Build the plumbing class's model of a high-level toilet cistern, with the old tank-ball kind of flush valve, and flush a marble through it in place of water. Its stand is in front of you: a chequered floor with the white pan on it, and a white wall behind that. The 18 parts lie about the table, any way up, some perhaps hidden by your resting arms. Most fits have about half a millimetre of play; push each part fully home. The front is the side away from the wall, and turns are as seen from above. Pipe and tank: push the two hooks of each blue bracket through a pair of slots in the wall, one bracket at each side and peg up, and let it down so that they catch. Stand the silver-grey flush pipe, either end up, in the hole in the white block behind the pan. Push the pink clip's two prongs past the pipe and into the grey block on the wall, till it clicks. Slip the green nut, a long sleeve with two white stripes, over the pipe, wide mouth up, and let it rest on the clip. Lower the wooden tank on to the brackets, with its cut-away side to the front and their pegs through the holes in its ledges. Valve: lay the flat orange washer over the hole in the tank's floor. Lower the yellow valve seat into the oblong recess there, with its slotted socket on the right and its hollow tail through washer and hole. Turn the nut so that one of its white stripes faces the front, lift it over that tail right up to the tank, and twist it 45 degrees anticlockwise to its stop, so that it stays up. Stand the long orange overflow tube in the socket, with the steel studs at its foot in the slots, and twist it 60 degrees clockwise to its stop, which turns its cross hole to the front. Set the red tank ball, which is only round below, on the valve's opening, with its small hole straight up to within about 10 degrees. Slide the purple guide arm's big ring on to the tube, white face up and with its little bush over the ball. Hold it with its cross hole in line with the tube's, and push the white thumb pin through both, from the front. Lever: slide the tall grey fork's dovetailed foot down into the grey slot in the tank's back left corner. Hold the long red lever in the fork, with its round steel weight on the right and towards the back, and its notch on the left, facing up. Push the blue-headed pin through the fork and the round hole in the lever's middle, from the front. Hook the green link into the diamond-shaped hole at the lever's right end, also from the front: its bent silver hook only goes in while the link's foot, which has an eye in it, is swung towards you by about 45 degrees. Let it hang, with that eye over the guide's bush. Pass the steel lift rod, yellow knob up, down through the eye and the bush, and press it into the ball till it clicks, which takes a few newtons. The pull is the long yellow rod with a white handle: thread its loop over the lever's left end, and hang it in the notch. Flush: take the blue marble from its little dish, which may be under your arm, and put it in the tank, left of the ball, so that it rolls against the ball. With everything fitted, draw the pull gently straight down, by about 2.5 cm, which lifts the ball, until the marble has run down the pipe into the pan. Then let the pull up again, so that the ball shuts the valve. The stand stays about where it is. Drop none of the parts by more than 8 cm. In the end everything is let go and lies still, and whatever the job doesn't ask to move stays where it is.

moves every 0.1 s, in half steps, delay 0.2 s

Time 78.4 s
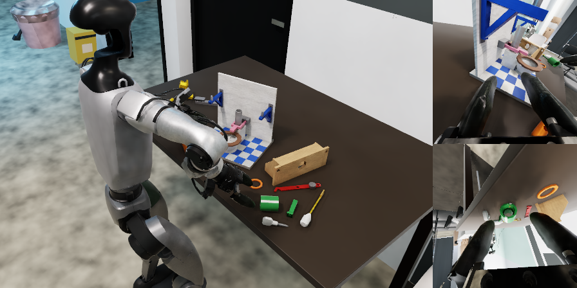C537 R526684437569572509500488599062e498618406 L494682523594522476484467407040e410658518

R506498494
R504498496
R502500498
R502500498
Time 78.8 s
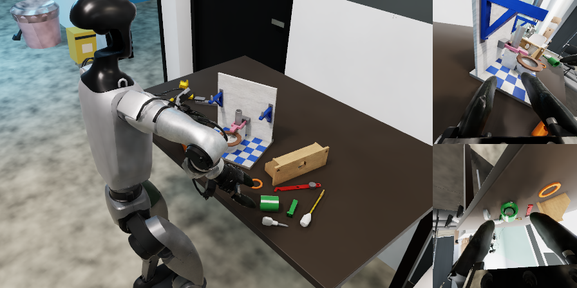C537 R527684437570571508500488599062e498618406 L494682523594522476484467407040e410658518

hold
hold
hold
R506506502492504500500
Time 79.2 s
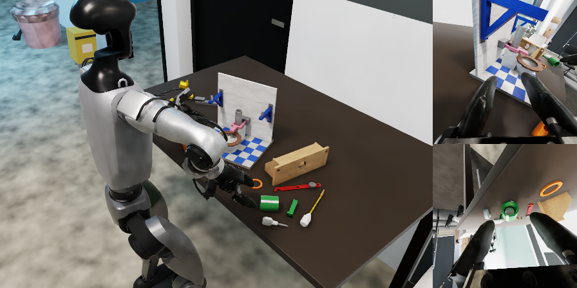C537 R527684436570571508501488599062e498618406 L494682523594522476484467407040e410658518

R512514503486508499500
R510512504488508499500
R506504502494504500500
R508506502492506498500
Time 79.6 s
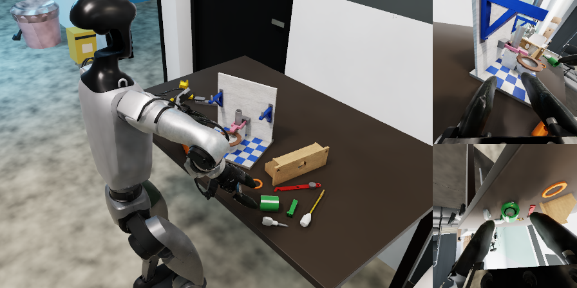C537 R528685437570571503503493600062e499620408 L494682523594522476484467407040e410658518

R512514507488508501500
R522520505490506498500
R530524499494504498500
R530524499
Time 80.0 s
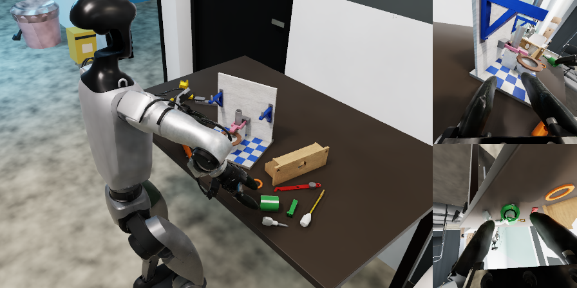C537 R530687438570571497506498600062e501623410 L494682523594522476484467407040e410658518

R526522501
R518516501
R512512501
R506508504
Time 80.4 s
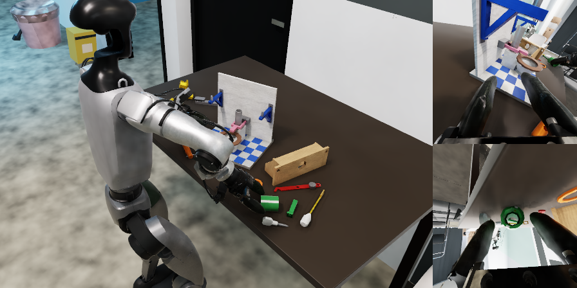C537 R534691437571570494508501600062e501625412 L494682523594522476484467407040e410658518

R502504504
R500502504
R500500506
R500500506
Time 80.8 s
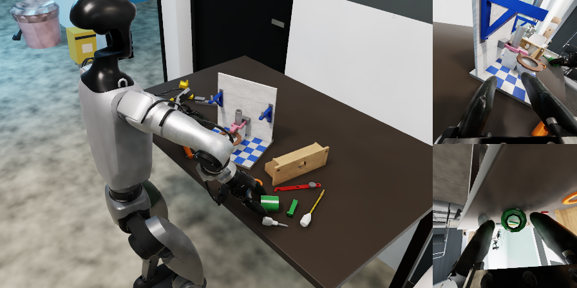C537 R535692436571570493509501600062e501626413 L494682523594522476484467407040e410658518

R500500506
R502500504
hold
hold
R500498502500498500460
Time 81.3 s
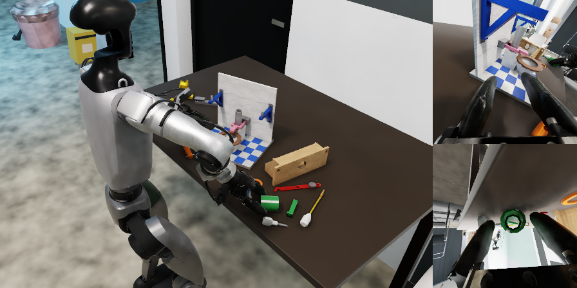C537 R535693437571570493508501600062e501626413 L494682523594522476484467407040e410658518

R500498502500498500460
R500500502500500500460
R500500498500500500462
R500500498500500500461
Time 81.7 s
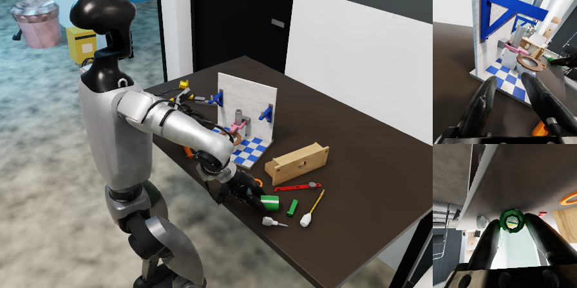C537 R535693437571570494508501600040e502626413 L494682523594522476484467407040e410658518

R500500500500500500462
hold
hold
hold
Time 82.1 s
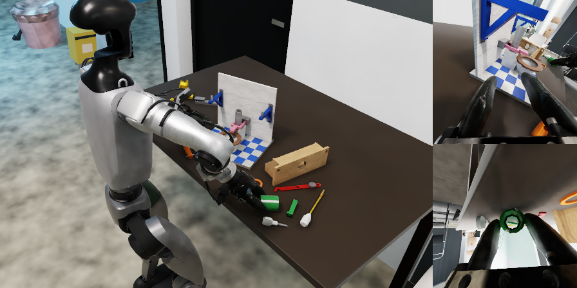C537 R535693437571570494508500600040e502625413 L494682523594522476484467407040e410658518

hold
R500488500 L495504470510510504500
R500476500 L487506443518522507500
R500452500 L485508395538534508500
R498434502 L484510367552542506500
R479446523512508507490 L502494370566532493500
R456468544525516517490 L519480391571520479500
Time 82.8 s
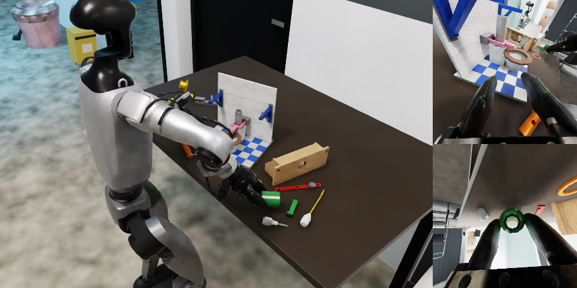C537 R536687437571570494508500600040e501622412 L493682512590530467472480406040e409657518

R443464571541530524490 L541456438570496465500
R442444589553540528490 L553440474568482457500
R455424602563544527490 L552432510562466455500
R467414604565544527490 L547428530558458455500
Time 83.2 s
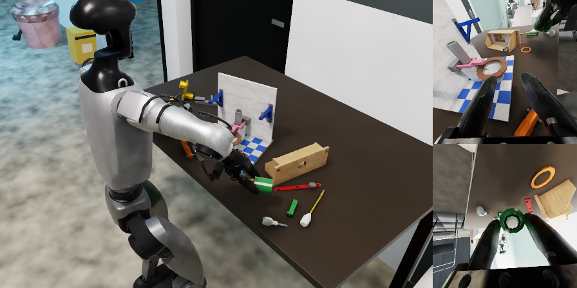C537 R529679444564577497522486597040e502617411 L497678496591531474466523409040e410659516

R487404605567542523490 L534430547556452455500
R499398604567540521490 L524432553556448457500
R509394604569538523490 L508448550560448459500
R513390604571536525490 L498462546564450463500
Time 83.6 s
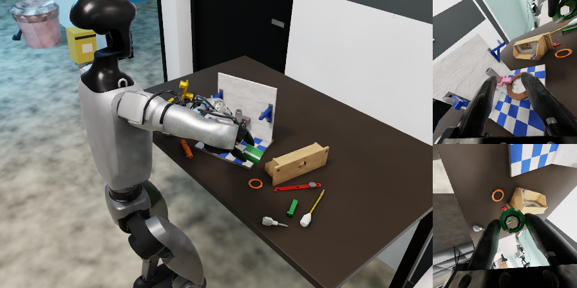C537 R524664463552584513549458576040e505617417 L505666502599509506500559419040e416662513

R512392600571534531490 L487488529563462473500
R512392598572532535490 L481504513559472479500
R508406596568530543490 L480518499546484488500
R504418594564526549490 L479526489536494492500
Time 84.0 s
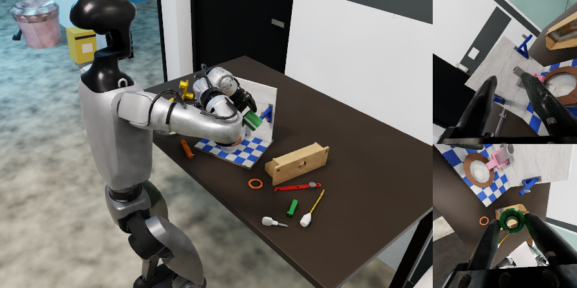C537 R525647481543582537570443544040e507618426 L505661510593483532532580450040e419664510

R500448590557524558490 L487516485520500495500
R498470590551522562490 L495506486510502498500
R492516588539520566490 L500500490
R486552587529520569490 L500498490
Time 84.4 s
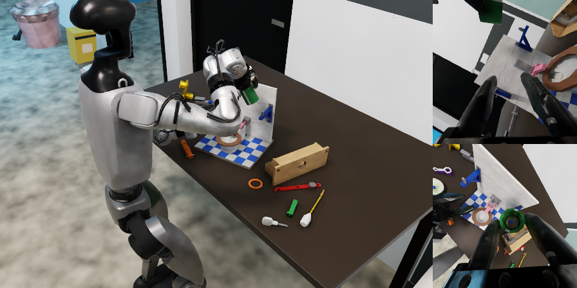C537 R524637499525576560591460513040e508622438 L502664511591473533537587467040e418664509

R485568567516516555490 L500498490
R484564549508512540490 L500498490
R493552526505506518490 L500498494
R497540514504502506490 L500498496
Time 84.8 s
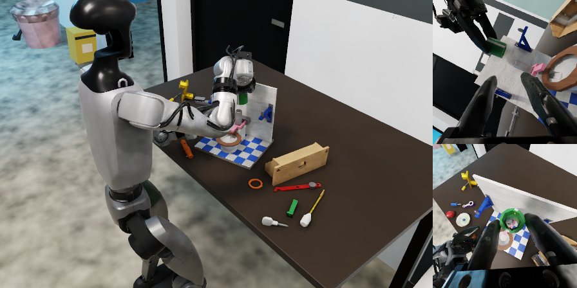C537 R520646512504572569600494500040e504632450 L502664510591473532537587468040e418664509

R500516508
R498496510
R496488510
R494490508
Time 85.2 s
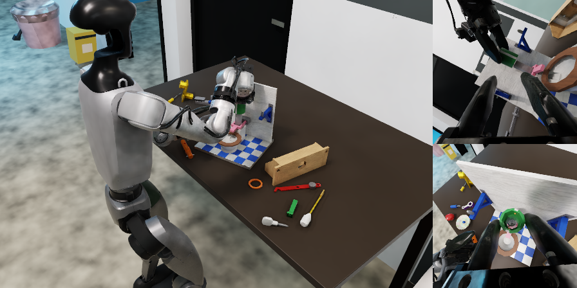C537 R520656514501572569600503496040e500637451 L502664510591472531537587468040e418664508

R494488510
R494488510
R496490506
R498492504
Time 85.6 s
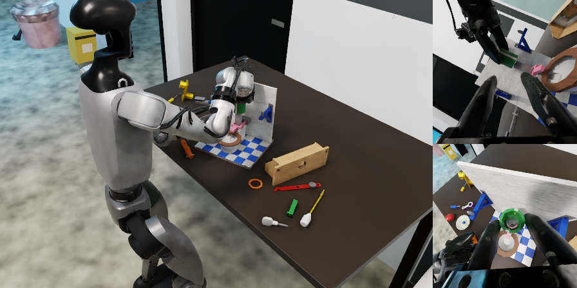C537 R520656514501572569600503496040e500637451 L502664509591472531538587468040e418664508

R498494504
hold
hold
hold
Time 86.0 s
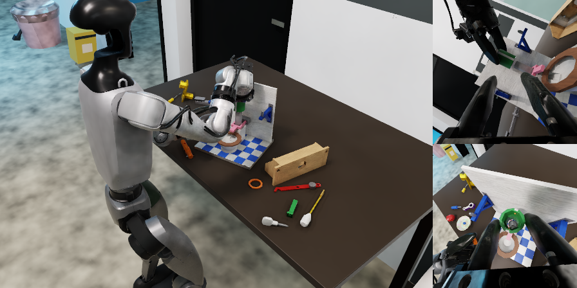C537 R519654515501571570600502497040e500637451 L502664509591472531538587468040e418664508

hold
R500506500
R500512502500498498490
R500516500
R500518498
R500520498
R500522498
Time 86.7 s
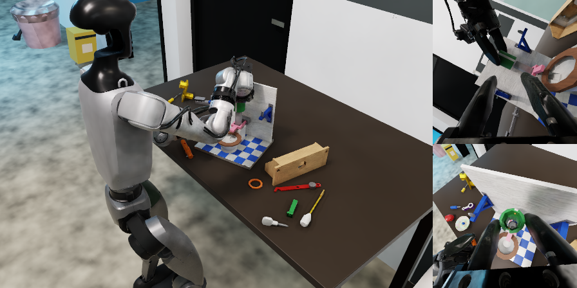C537 R520655516501571571600501498040e500638451 L502664509591472531538587468040e418664508

R500520498
R500520498
R500520498
R500518498
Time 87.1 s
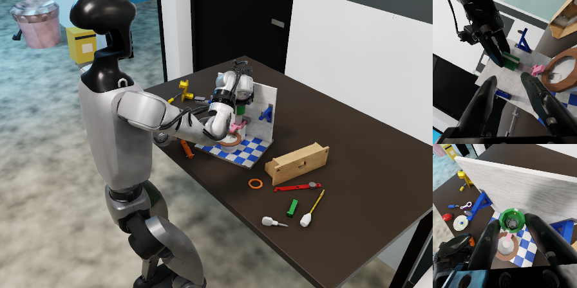C537 R520658516501571571600501498040e499639451 L502664509591472531538587468040e418664508

R500518498
R500520498
R500520496
R500520498
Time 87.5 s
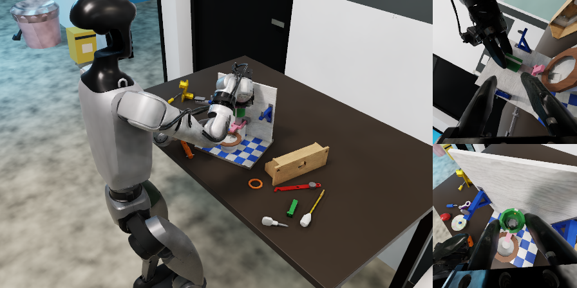C537 R520660516501570571600501498040e499640450 L502664509591472531538587468040e418664508

R498520498
R498518498
R500520496
R500500500500500500490
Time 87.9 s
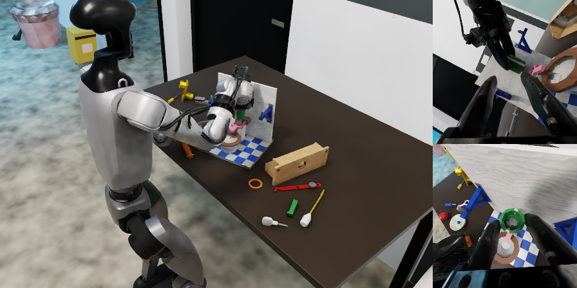C537 R520662516501570571600501498040e498642450 L502664509591472531538587468040e418664508

R500500500
hold
hold
hold
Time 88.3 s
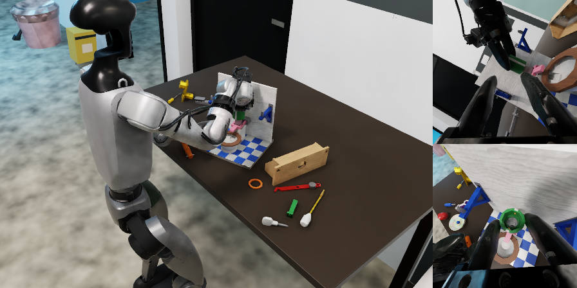C537 R520662516501570571600501498040e498642450 L502664509591472531538587468040e418664508

hold
R500500498
R500506496
R500510498
R500514498
R500516498
R500520498
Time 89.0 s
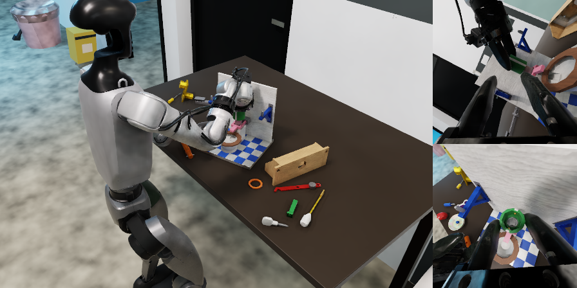C537 R520663516501570571600501498040e498642450 L502664509591472531538587468040e418664508

R500522498
R498522500
R498520500
R498520500
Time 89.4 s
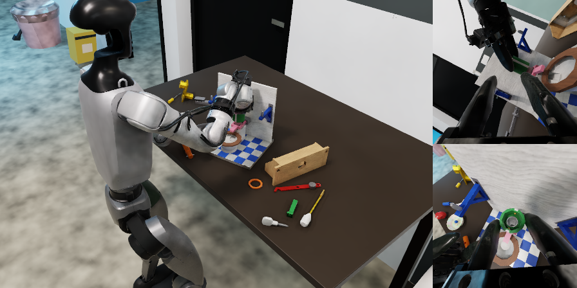C537 R520665516501570572600501498040e497643449 L502664509591472531538587468040e418664508

R498520500
R498514498
R498508498
R498506500
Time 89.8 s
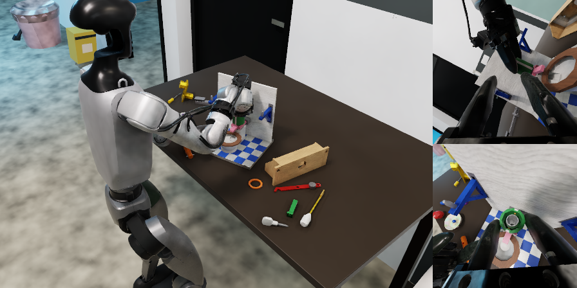C537 R520667516501570571600501498040e496644449 L502664509591472531538587468040e418664508

R498506500
R498506498
R498504498
hold
hold
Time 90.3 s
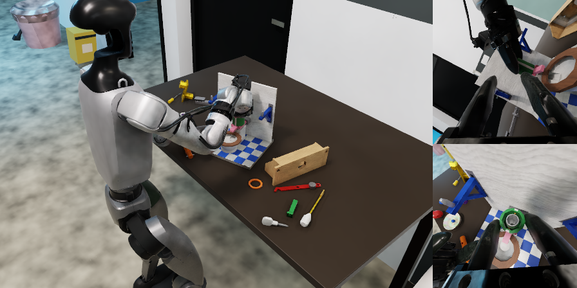C537 R520668515501570571600501498040e496645449 L502664509591472531538587468040e418664508

hold
R500500500500500500530
R500500500500500500530
R500502500500500500525
R500500500500500500507
hold
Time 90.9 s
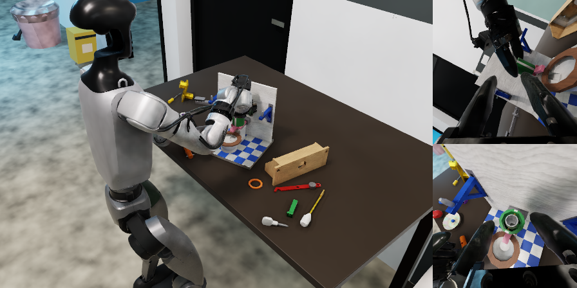C537 R520668515501570571600501498065e496645449 L502664509591472531538587468040e418664508

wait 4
R500492492
R499484484
R499476474
R499474470
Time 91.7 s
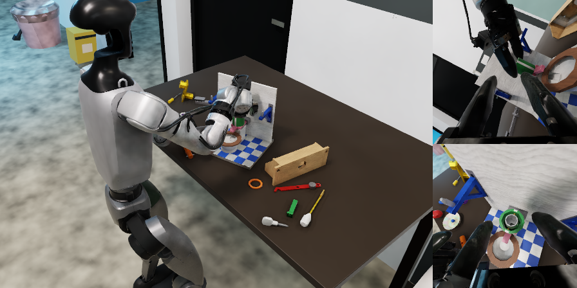C537 R520667515502570571600500498069e496645448 L502664509591472531538587468040e418664508

R499474470
R499474472
R485464473498486498500
R469456475496472494500
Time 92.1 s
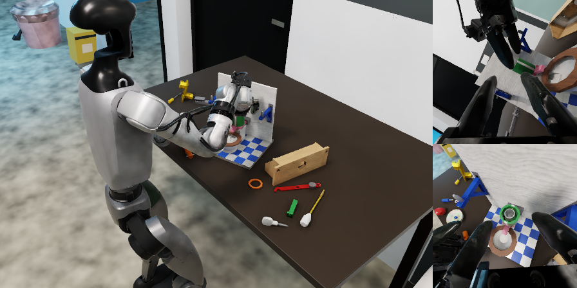C537 R520663510502570571600499498069e499643445 L502664509591472531538587468040e418664508

R480454451485454479500
R497458424477444467500
R548492416468456455500
R579524426464468452500
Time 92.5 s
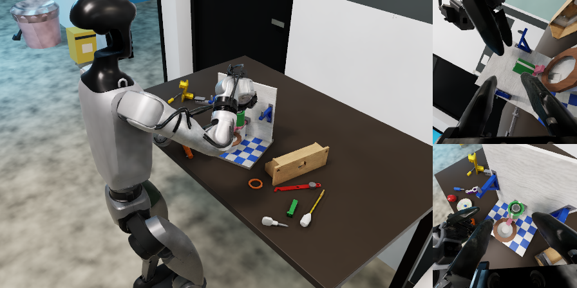C537 R518655503495575567598491517069e503638439 L502664509591472531538587468040e418664508

R591554436456476454500
R589568436450478458500
R567584437441470469500
R553592434433464475500
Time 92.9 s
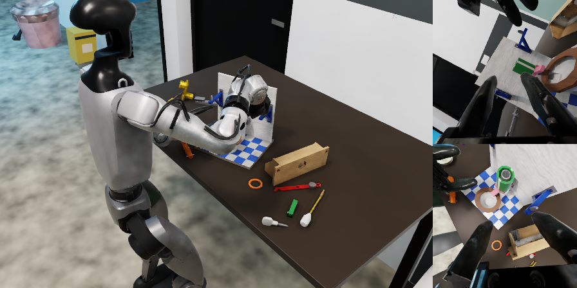C537 R529660489505588547587473542069e506629431 L502664509591472531538587468040e418664508

R539586434427460479500
R529580437427458483500
R528556447439466485500
R528538457451474484500
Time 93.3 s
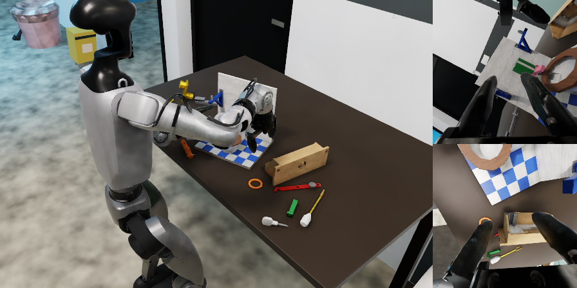C537 R536675480512599511569484571069e507627435 L502664509591472531538587468040e418664508

R527518471467484487500
R523508479477488489500
R517502485490496492500e502488510
R512498491496500496500e502488504
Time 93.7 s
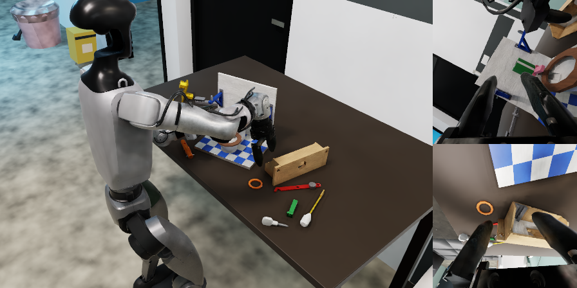C537 R539682474519597487554500584069e507628442 L502664509591472531538587468040e418664508

R506498496
R506496496
R506494498
R508494498
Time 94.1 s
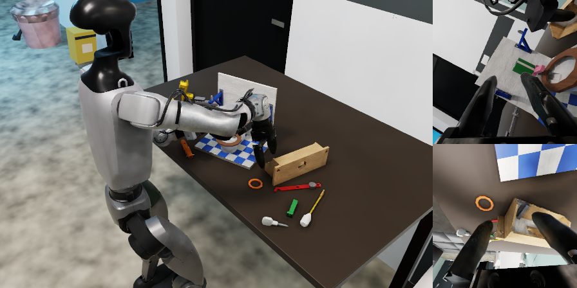C537 R540683473522596484551503586069e507626443 L502664509591472531538587468040e418664508

R508496498
R506496498
hold
hold
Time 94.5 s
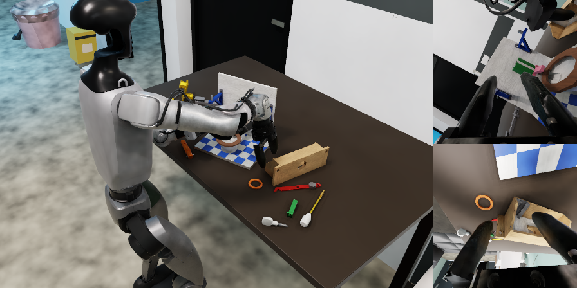C537 R541682473522596484552502585069e507626443 L502664509591472531538587468040e418664508

hold
R502504500500502500460
R504510502502502500460
R504516502502502500474
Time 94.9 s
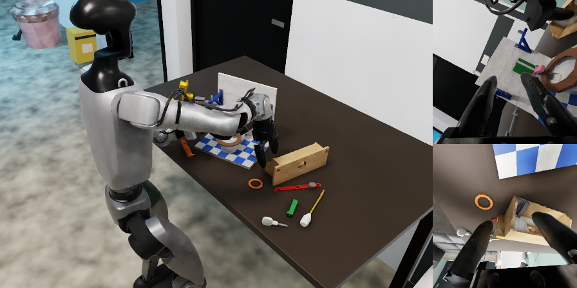C537 R541682473522596484553502585062e507626443 L502664509591472531538587468040e418664508

R502520504502502500493
R500520502
R500520498
R500522494
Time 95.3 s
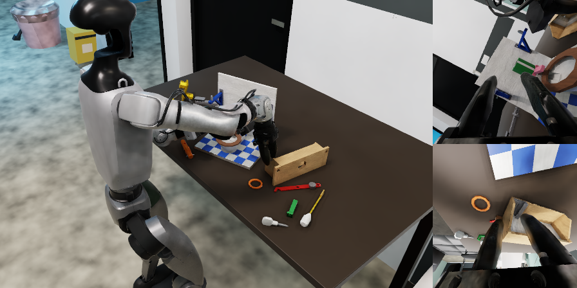C537 R542684473522596486554500584030e506627444 L502664509591472531538587468040e418664508

R500524494
R500520494
R500520494
R500522494
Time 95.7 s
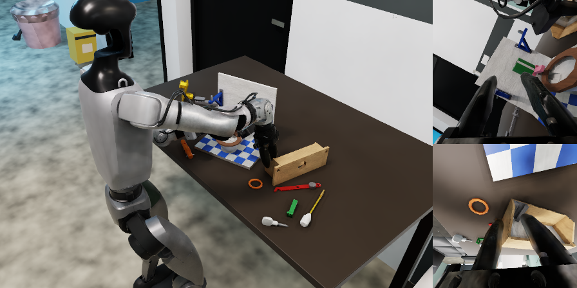C537 R543686473522597486555499584030e506628445 L502664509591472531538587468040e418664508

R500522494
R500518494
R500516492
R498514494
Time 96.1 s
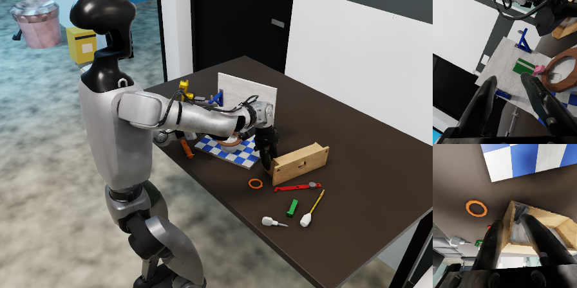C537 R543689473522597487555499584030e505629446 L502664509591472531538587468040e418664508

R496510494
R496508494
R498508494
R500506492
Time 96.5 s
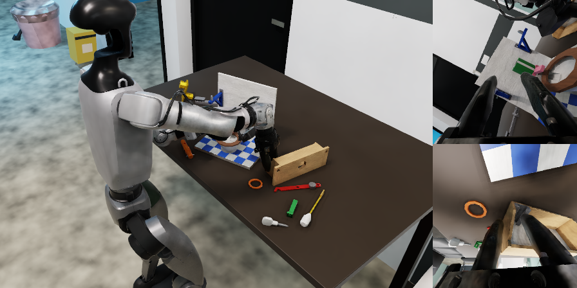C537 R543690473521597487555499583030e505630447 L502664509591472531538587468040e418664508

R500506494
R498504498
hold
hold
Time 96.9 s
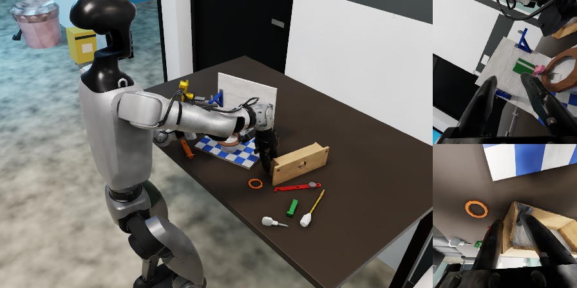C537 R543690472522597486555500584030e505630447 L502664509591472531538587468040e418664508

hold
R498500500502500500471
R498500500502500500471
R500500500502502500485
R494502504500498502491
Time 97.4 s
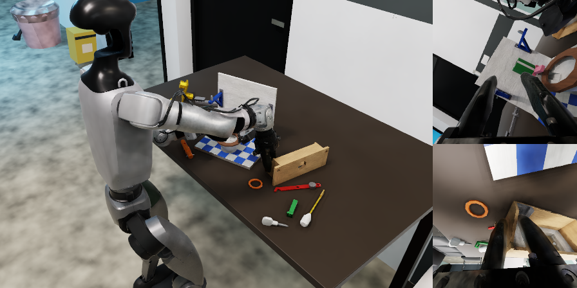C537 R543691472522596485555500583013e505630446 L502664509591472531538587468040e418664508

R498500502
hold
hold
hold
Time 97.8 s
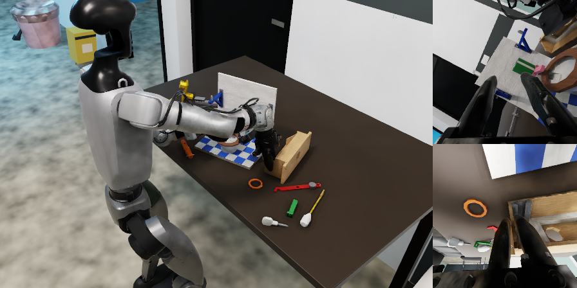C537 R544690472523596486555499584005e505630446 L502664509591472531538587468040e418664509

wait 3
R500488502 L504504500486510505500
R500476500 L510510498472518511500
R502450502 L513512487449534518500
R506426502 L517512477437542523500
R513418513518512501496 L512508463429550519500
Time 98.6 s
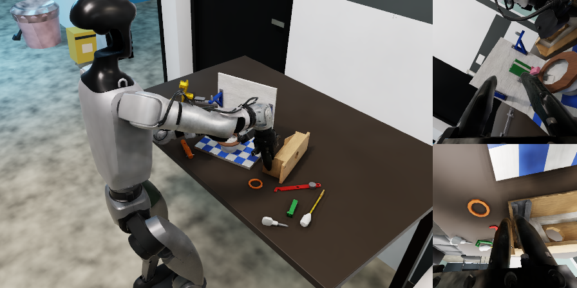C537 R542689472521596484554502584005e505629445 L503666509594480527531585457040e417664510

R513424521532522507496 L508506454427552517500
R516404537555532514496 L500500452424550511500
R516376549571536517496 L494494454422548507500
R513352561581532518496 L484488467420546498500
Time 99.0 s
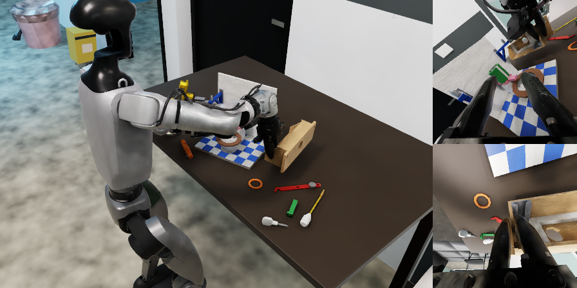C537 R543677473517598492561496579005e508624441 L504669502600501503502561421040e415661514

R503342568585526518496 L477488481420542494500
R493334568585516514496 L464482510423532481500
R487330565583510512496 L453478532429524475500
R475326563579504510496e497460472 L450480550447512470500
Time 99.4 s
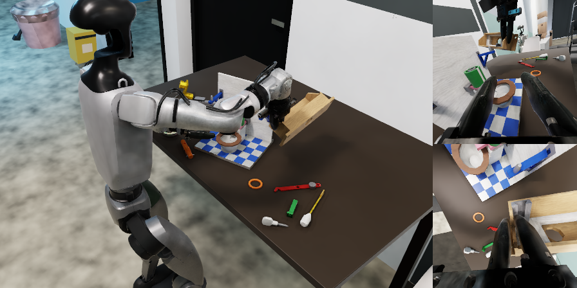C537 R545655482508594533577473558005e509617435 L501669494597496475476518405040e414660515

R467326558576500509496e497464474 L451484560465502472500
R450332552572496509496 L460492552481496479500
R438338551570492509496 L470496541491494484500
R422344552570490509496 L485498525496496492500
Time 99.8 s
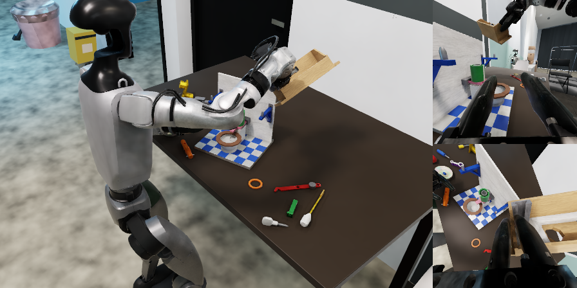C537 R541629492503572570581458540005e508612431 L493667500592474470467493406040e412662512

R410352552568488509496 L493498516
R403390558565494511496 L496500510
R405424564559502515496 L498500508
R425470561549514520496 L498500508
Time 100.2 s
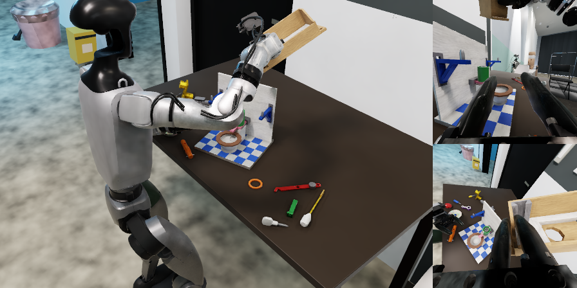C537 R528606503495539592583451525005e508613429 L490666503591468472468492406040e411662511

R452492554543526522496 L498500508
R484516543535538524496 L498500508
R498526534531544527496 L498500504
R507542528523550531496
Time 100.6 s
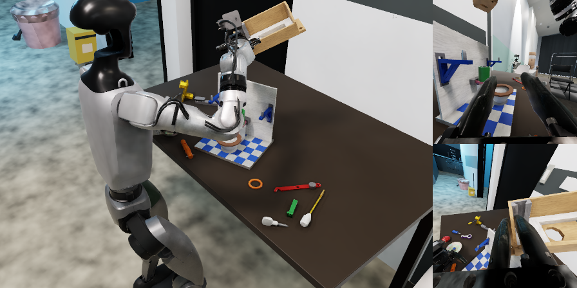C537 R516604514498516599590458508005e508621433 L490666504591468473468492405040e411662511

R509556524518554535496
R497576524508554538496
R485592525498554540496
R467588523489542533496
